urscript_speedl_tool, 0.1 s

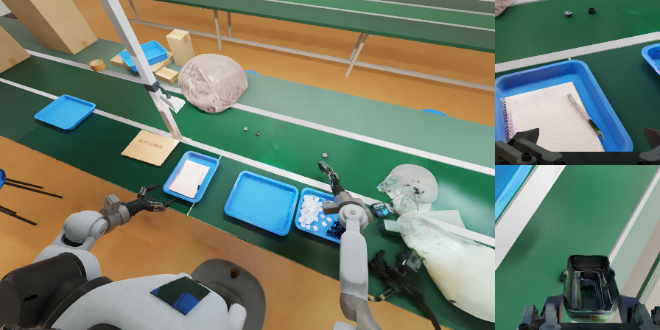R 397 810 436, 6 44 90, -37 -82 43, 51. L -364 748 311, 49 58 65, 78 3 -62, 102. Camera 922, -1 86 51, 100 2 0

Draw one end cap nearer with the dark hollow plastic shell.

speedl(in_tool([-0.035, 0.025, 0.114, 0.17, -0.20, -0.68]), a=5) # right
rq_move(193) # right
speedl(in_tool([0.000, 0.000, 0.000, 0.00, 0.00, 0.00]), a=5) # left
rq_move(0) # left
